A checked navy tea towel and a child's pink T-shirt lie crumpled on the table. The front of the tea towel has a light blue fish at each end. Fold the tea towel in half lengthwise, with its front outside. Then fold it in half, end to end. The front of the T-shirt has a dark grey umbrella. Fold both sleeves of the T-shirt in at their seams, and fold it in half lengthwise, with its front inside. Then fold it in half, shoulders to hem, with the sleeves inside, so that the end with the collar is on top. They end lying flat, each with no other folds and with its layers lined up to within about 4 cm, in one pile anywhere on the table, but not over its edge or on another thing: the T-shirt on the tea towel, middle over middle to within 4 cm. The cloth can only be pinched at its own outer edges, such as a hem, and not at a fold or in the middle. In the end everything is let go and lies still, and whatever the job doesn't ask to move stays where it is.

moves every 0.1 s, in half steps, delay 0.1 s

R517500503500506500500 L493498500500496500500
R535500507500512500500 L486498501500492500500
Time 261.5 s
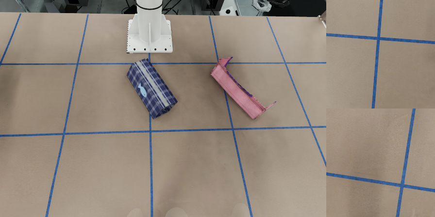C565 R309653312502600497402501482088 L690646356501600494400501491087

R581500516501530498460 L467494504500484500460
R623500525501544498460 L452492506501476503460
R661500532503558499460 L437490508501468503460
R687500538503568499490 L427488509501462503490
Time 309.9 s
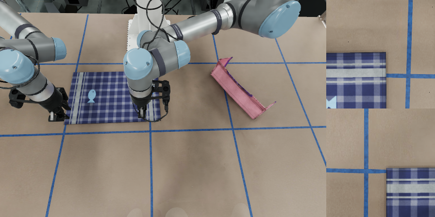C565 R414675323500600500496500600037 L490675327500600500504500400037

R497532501 L505534499501498498500
R493574503499500502500 L514578499
R491612504 L522616502501494498500
R490634505 L525634501500494500500
R490642505 L525644501500494500500
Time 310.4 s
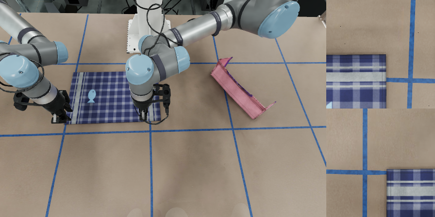C565 R413682323500600500496500600037 L491682327500600500505500400037

R492626505 L520626502
R495608504 L513608501
R495580504 L508582502
R499558502 L503560502
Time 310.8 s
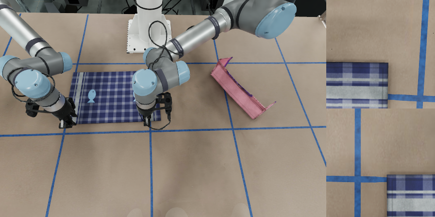C565 R412697323499600500496500600037 L494697327500600500507500400037

R500536500498498499463 L499536502500500500463
R500522500498498499463 L496518500500500500463
R502512501498498499463 L496508500500500500463
R502506501 L496502500
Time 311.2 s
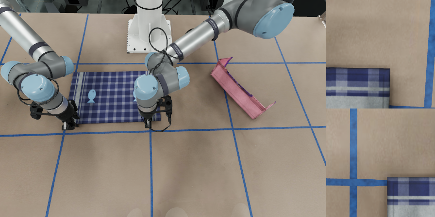C565 R412703323500600500495500600030 L495703327500600501507501400032

R499502502500500500476 L495500501500500500472
R499502502500500500488 L497502501500500500487
R497502501500500500488 L497502501500500500488
R497502501500500500488 L497502501500500500488
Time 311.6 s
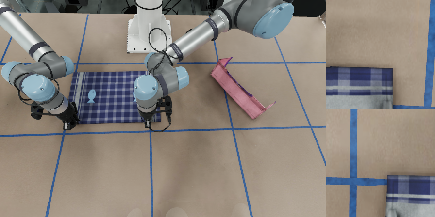C565 R412703323500600499495501600012 L494703327500600500507500400012

R500500500 L497500501500500500488
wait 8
R501480498 L497482501
R501462498 L498462499
R500414493 L499414495
R496372488 L497372489
R487338476 L497334475
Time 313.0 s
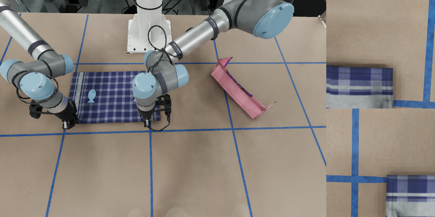C565 R413699323500600499495501600012 L493699327501600501507501400012

R481314465 L494312464
R472304450 L489302452499502502490
R468298441502502501490 L482294440
R464296432 L478292433
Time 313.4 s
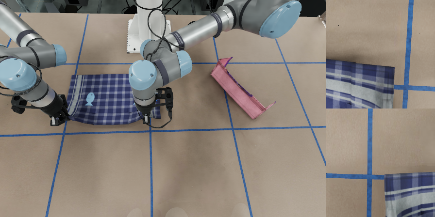C565 R411678319500600500495500600012 L493679323501600501507501400012

R462296428 L475292429499504502490
R463296426 L476292427
R466296425 L479292427
R474294426 L483290427
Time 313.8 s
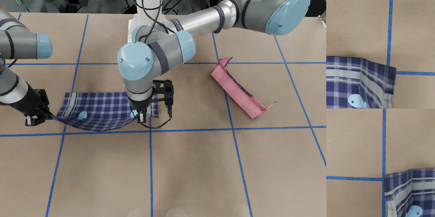C565 R407654311499600500496500600012 L490655315500600501506501400012

R482294426 L489290426499502502490
R489316449 L494314448
R493340473 L497336470
R492404528 L496400526
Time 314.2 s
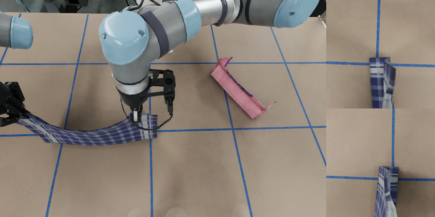C565 R405631303499600500496500600012 L489631307500600501505501400012

R493460578 L497456575
R493520620 L494516618
R490566648 L495564649
R490598664 L495596663
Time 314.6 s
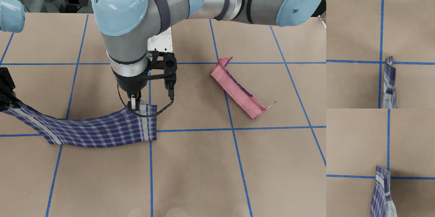C565 R404623309499600500496500600012 L488624313500600500505500400012

R491614670 L496612670
R491622674 L495620675
R492624675 L494624676
R491626677 L494626676
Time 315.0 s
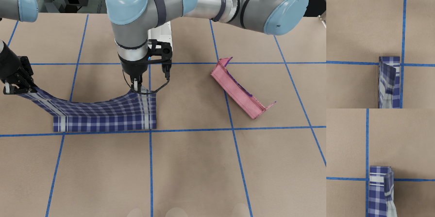C565 R403636329499600500496500600012 L487636333500600500505500400012

R491626677 L494626676
R491624674 L494624672
R491620670 L496620670
R491600642 L496600642
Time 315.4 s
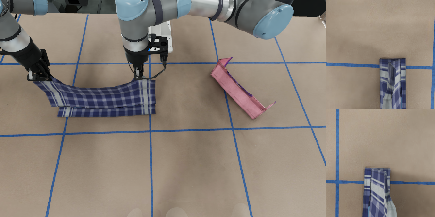C565 R402651350499600500496500600012 L486652354500600500505500400012

R494580615 L497580617
R496554577 L497554578
R497532547 L499532548
R499518525 L499516525
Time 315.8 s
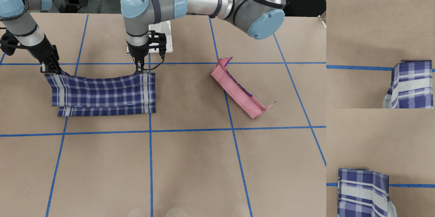C565 R402662365499600500496500600012 L486662369500600500505500400012

R499508513 L500508512
R499504506 L500502504
hold
hold
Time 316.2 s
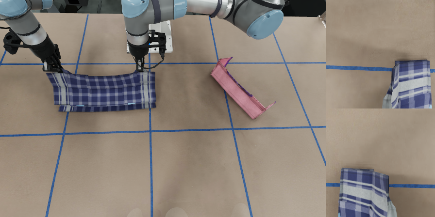C565 R402663367499600500496500600012 L486664371500600500505500400012

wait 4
R499486490 L501486491
R500472481 L501474482
R500438461 L503440460
R500410442 L504408439
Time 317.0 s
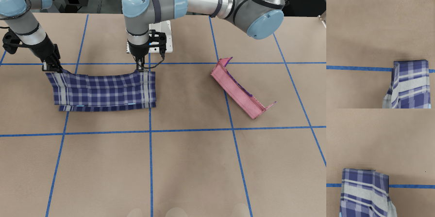C565 R401662367499600500496500600012 L486663371500600500505500400012

R500382426 L504380423498502499490
R499364413 L507360411
R498352406499502497490 L507350404
R499348401 L507344399
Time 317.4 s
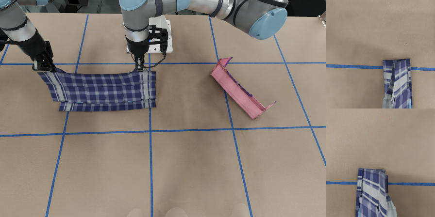C565 R401650358499600500496500600012 L487650362500600500504500400012

R500348395 L507346392
R502350389 L507348388
R502352384 L506352382
R504354381 L505354379
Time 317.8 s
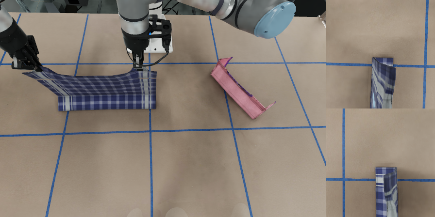C565 R401632346500600500496500600012 L488632350500600499504499400012

R504358377 L505358375
R505362372 L505362372
R506376366 L506376366
R506390361 L506388361
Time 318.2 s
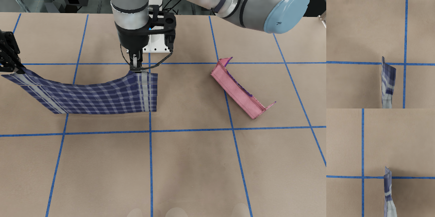C565 R402616331500600500496500600011 L488616335500600499504499400012

R505414379 L506414378
R504434397 L505434395
R503456429 L504456428
R501474456 L502474454
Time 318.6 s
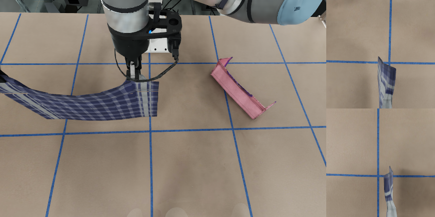C565 R403605317500600500496500600011 L489605320500600500504500400012

R501486475 L501484475
R501492487 L498490487
R500494493 L500494493
R500496496 L498494496
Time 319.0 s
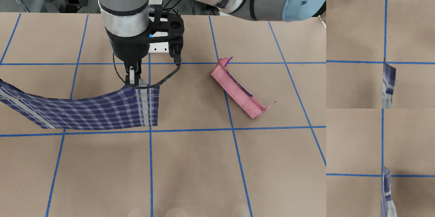C565 R403603313500600500496500600011 L489603316500600500504500400012

L499496497
hold
hold
hold
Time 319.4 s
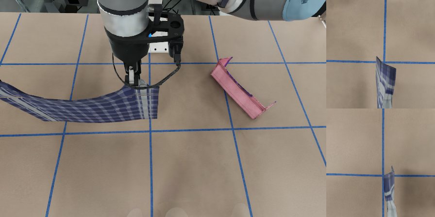C565 R403602312500600500497500600011 L489602316500600499504499400012

hold
hold
hold
hold
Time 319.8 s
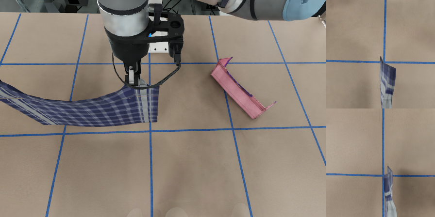C565 R403602312500600500497500600011 L489602316500600499504499400012

hold
hold
hold
hold
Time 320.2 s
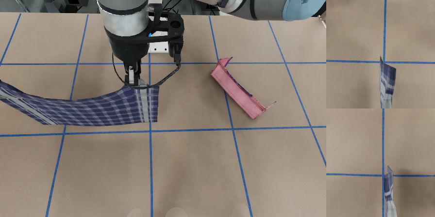C565 R403602312500600500497500600011 L489602316500600499504499400012

hold
hold
hold
hold
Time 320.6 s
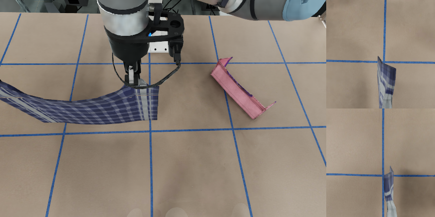C565 R403602312500600500497500600011 L489602316500600499504499400012

hold
hold
hold
hold
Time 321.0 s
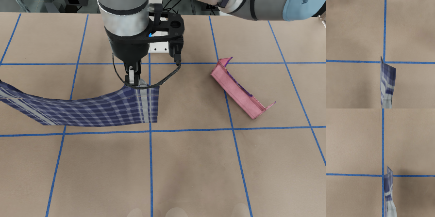C565 R403602312500600500497500600011 L489602316500600499504499400012

hold
hold
hold
hold
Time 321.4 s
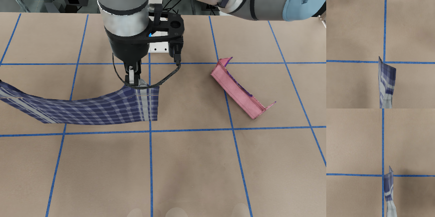C565 R403602312500600500497500600011 L489602316500600499504499400012

hold
hold
hold
hold
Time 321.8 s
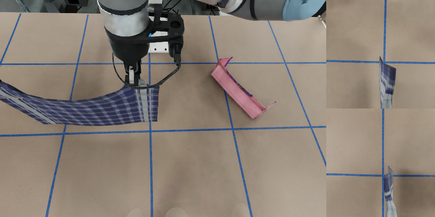C565 R403602312500600500497500600011 L489602316500600499504499400012

hold
hold
hold
hold
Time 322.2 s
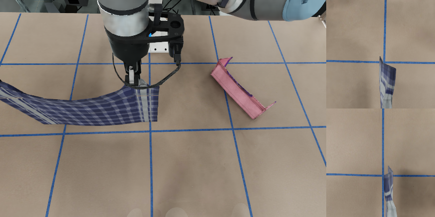C565 R403602312500600500497500600011 L489602316500600499504499400012

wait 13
R499510509 L499512509
R499522518 L499522518
R499552541 L499552541
R497580563500498500490 L498578562
R497604587 L496604584503500499490
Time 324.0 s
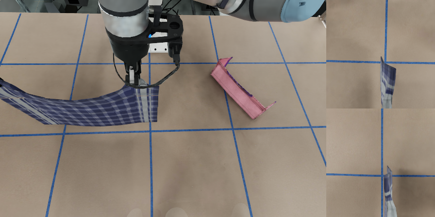C565 R403605314500600500497500600011 L489605318500600500504499400012

R496620603 L496620600
R495626616 L495626616
R495628625 L495628625
R495626632 L495626632
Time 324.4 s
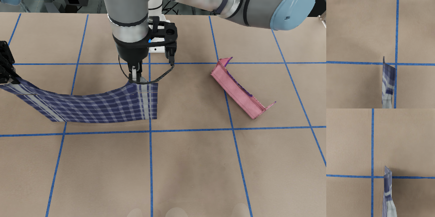C565 R402618325500600500496500600011 L488618329500600500504500400012

R493624636 L496626635
R494626634 L496628635
R494628634 L495630632
R494632630 L497632629
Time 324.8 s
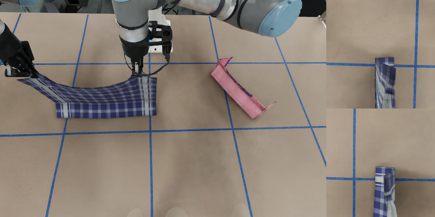C565 R402634341500600500496500600011 L488634345501600501504501400012

R495634628 L496634626
R495630621 L497632622
R495628616 L495630616
R496606596 L496608596
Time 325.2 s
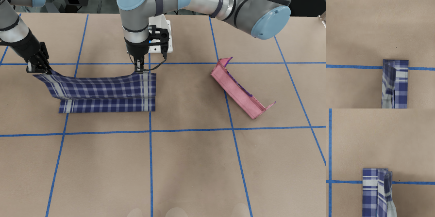C565 R401650356500600500496500600011 L487650360501600501504501400012

R496586577 L497586578
R497556552 L500558551
R499534532 L499534532
R499518518 L501518517
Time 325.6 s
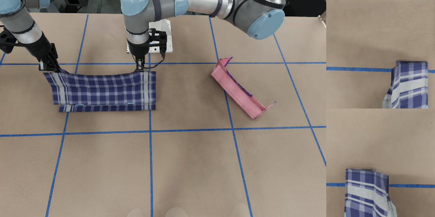C565 R401661366500600500496500600011 L487661369501600501504501400012

R499508509 L499508509
R500504504 L500504504
hold
hold
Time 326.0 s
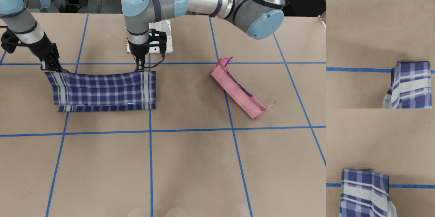C565 R401662367500600500496500600011 L487662371501600501504501400012

hold
hold
hold
hold
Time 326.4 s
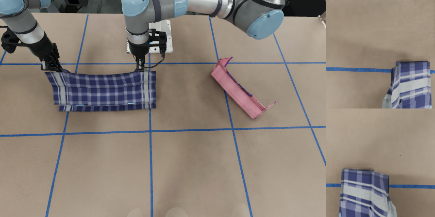C565 R401662367500600500496500600011 L487662371500600501504501400012

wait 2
R499486490 L502488489
R501474479 L501474479
R501444452 L503444453
R501416428 L502414427
R503390406 L502388403
R503372390501500503490 L504370388
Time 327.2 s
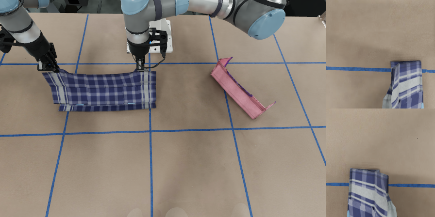C565 R401657363500600500496500600011 L487657367500600501504501400012

R504360381 L505360379
R503354375 L505352375
R504356374 L505356372499500502490
R503360371 L506360370
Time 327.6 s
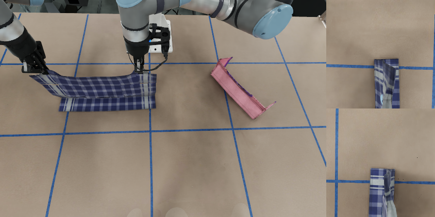C565 R401641349499600500495500600011 L488641353500600501504501400012

R504372369 L505372368
R503384367 L506384366
R504394365 L505394363
R505402363 L506400361
